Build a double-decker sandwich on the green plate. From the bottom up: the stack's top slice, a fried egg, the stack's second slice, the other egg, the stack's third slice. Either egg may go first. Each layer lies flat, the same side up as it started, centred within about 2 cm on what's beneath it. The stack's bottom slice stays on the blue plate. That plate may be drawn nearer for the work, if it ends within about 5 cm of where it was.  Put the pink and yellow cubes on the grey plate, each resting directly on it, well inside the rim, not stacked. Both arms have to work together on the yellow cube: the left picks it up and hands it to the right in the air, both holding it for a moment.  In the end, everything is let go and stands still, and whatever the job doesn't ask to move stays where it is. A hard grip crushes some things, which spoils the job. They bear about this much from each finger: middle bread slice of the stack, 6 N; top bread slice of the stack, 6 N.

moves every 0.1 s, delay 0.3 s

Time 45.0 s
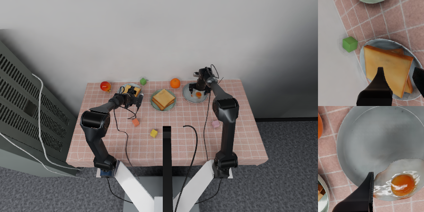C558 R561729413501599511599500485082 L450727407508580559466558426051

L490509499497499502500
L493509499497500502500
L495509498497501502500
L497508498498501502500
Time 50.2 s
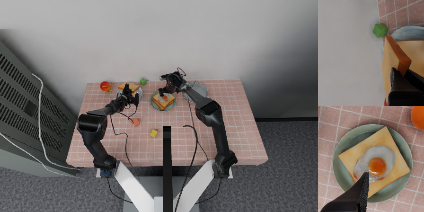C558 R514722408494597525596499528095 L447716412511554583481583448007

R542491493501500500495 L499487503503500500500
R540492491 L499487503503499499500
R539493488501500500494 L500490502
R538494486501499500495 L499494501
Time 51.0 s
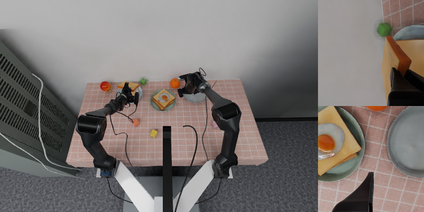C558 R542717402498597524596495527082 L447713413511552584481585450007

R533499478501500500495
R532500476501500500495
R531501474
R530503472501500501494
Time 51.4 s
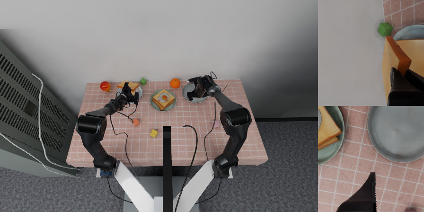C558 R557717394500597524596494527075 L447713413511552585482585450007

R528504471502500500494
R527505470
R525506469502500500495
R523507468501501500495
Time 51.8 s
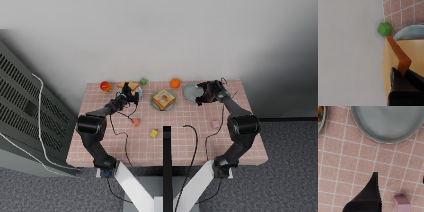C558 R568717384501597523596493526067 L447713413511552585482585450007

R521508468
R514505479
R510505482502500501495
R508505483502500500495
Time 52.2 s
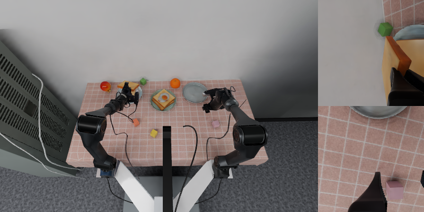C558 R576719374502597523596492525063 L447713413511552585482585450007

R508506481
R507505484
R507504487
R505503491
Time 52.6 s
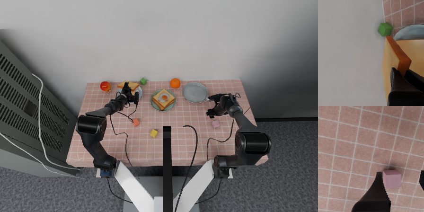C558 R580721366503597522597491525059 L447713413511552585482585450007

R503503492
R502503493502501501500
R501503493
R501503494
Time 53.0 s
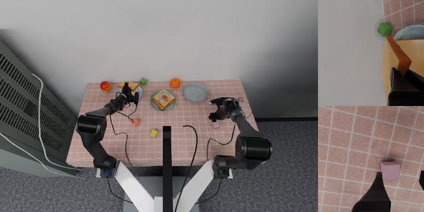C558 R583722362503597522596491525059 L447713413511552585482585450007

R501503494
R501502496
hold
hold
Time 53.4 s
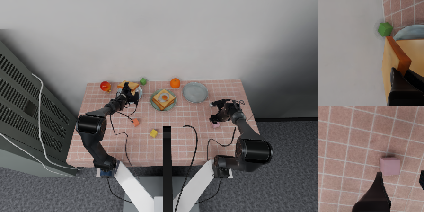C558 R584723359504597522597491524059 L447713413511552585482585450007

hold
hold
hold
hold
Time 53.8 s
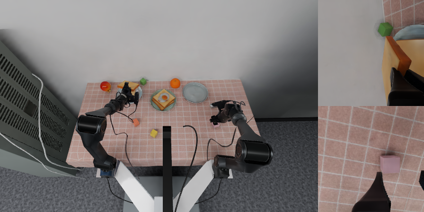C558 R584723358503597523597491524059 L447713413511552585482585450007

hold
hold
hold
R499506502499500502500 L508500498500502500500
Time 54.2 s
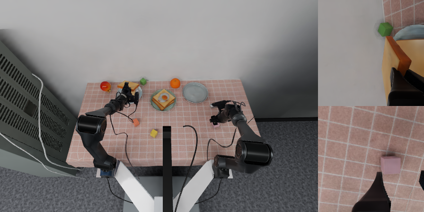C558 R584724359503597524597491524059 L447713413511552585482585450007

R499512503499500504500 L516500496500504500500
R499520504500500505500 L529500493501507499500
R499527504500500506500 L539501491501509499500
R500528504499500506500 L541501490501510498500
R500525503499500504500 L542501489501510498500
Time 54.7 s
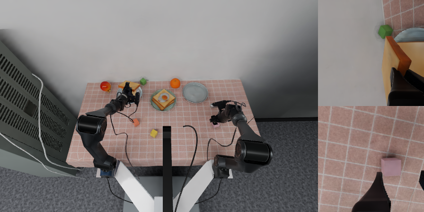C558 R584725359500597525597494523059 L450713412513552584481585451007

R500522502 L542501488501510498500
R500521501 L545501488501510498500
R500516500 L532501491501507498500
R500512499 L532502492501507498500
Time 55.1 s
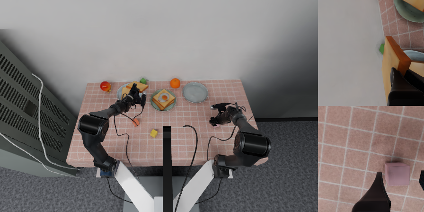C558 R584733361495597526597499523059 L465712409524551582476585454007

R500510499 L536502493501508498500
R499510498 L543503491501510498500
R499509498 L533503494501507498500
R499507498 L533505493500507498500
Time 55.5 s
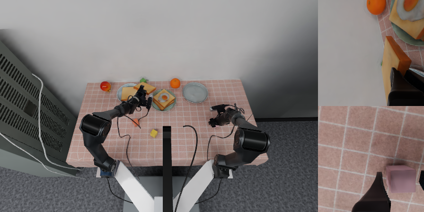C558 R584737361495596526597499523059 L476712406532550580473586457007

R499505499 L537507492500508498500
R499505498 L543508491500509498500
R499504498 L532507493501507498500
R499503499499500501468 L530511493501507499500
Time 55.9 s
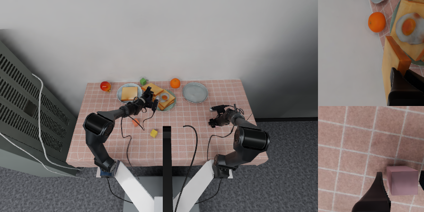C558 R584738361495596526597499523059 L487713403540550577470586459007

R499502499499500501468 L532516493500507499500
R500501499499500501482 L527518494500506499500
R501501499500500500495 L517517496500504500500
R501500500500500500495 L508514498497502502511
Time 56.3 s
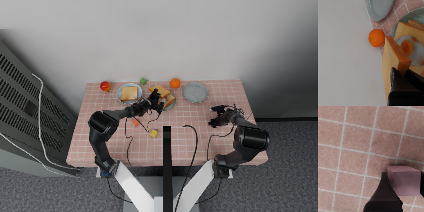C558 R583739361494597525597500523031 L498716401546550574468587462007

R500500500500500500495 L504512498494501504511
R500498500500500500505 L502514497490501508519
R500495500 L500519495487502511514
R500487500 L499522494486502512514
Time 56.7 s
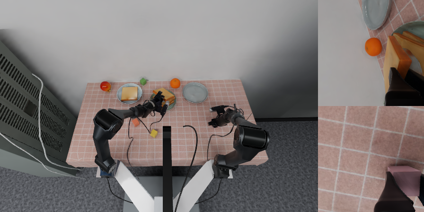C558 R584739361494597525597500523031 L502719400547552571466585461016

R500479500 L498524493485502512508
R500469501 L496520491488501510506
R501464502 L493515488490501508500
R502467501 L490501484492500505500
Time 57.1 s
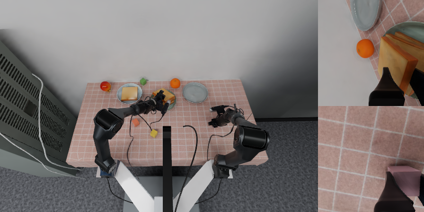C558 R583738360494597525597500523031 L501722400543563565458577452035

R502473500 L489487481494499502500
R502483499 L491484479492495498500
R502489500 L492490476489492496500
R502492501 L495504474484488495500
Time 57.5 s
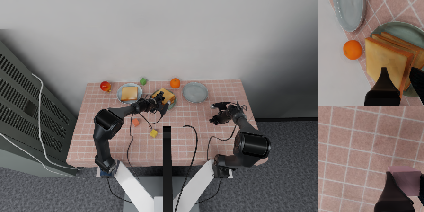C558 R583728360493597524597502523031 L499723396537573557453568444039

R502492502 L497512473481486494500
R502493502 L497515473480484494500
R502494502 L497515474481484495500
R501497500 L497514473481482494506
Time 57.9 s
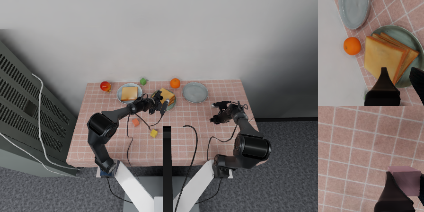C558 R583727360493597524597502523031 L497719390537576553463564433039

L496513473481482495506
L495512473482482496500
L494512473482482497500
L494511473482481497500
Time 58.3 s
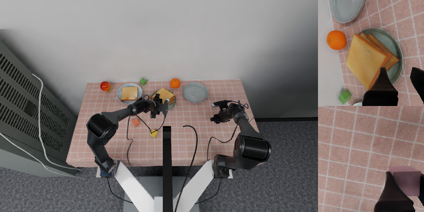C558 R583726361494597525597500523031 L497722382533584543485550415044

L493511473483480498500
L493510473483480499500
L493509472483480499500
L492509473484480500505
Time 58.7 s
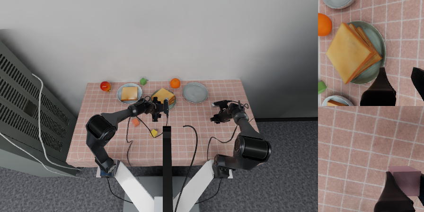C558 R583726361494597525597500523031 L496724375530589534506534406044

L491507474485479500505
L491507473485478501500
L490507473485478502500
L489507473485478503500
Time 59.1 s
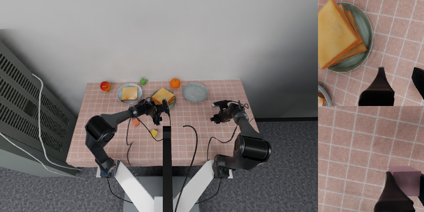C558 R583726361494597525597500523031 L495725368526593526525519405047

L489506474486478503500
L489504474487478504505
L489503474488478504505
L488503475489478505500
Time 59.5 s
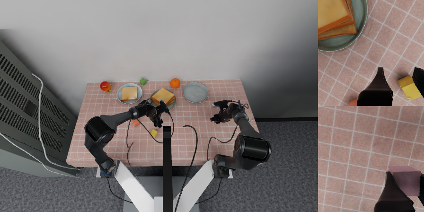C558 R583726361494597525597500523031 L492726360519597516551504414049

L488503478490480505500
L489503482492484505500
L490503484493487505500
L491503486494490505500
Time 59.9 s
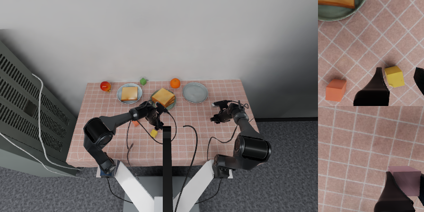C558 R583726361494597525597500523031 L491726353515599509569496427053

L491502487495490504500
L492502488495491504500
L493502490496493504500
L493503490496493504500
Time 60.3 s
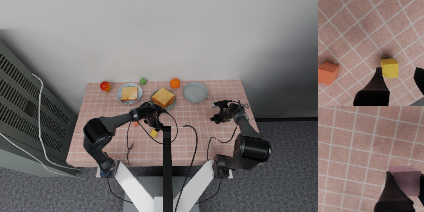C558 R583726361494597525597500523031 L489725349510599504580494440053

L494502490497493504500
L495502492498495503500
L495502495498497502500
L495503496
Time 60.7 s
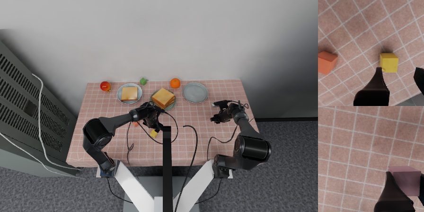C558 R583726361494597525597500523031 L488725347508600502584494446053

L495503497
L495503497
L495503497
L496503497
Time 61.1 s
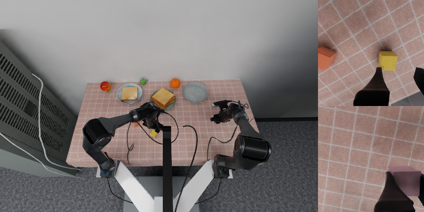C558 R583726361494597525597500523031 L487725346508600502586494449053

L497503498
L498502499
hold
hold
hold
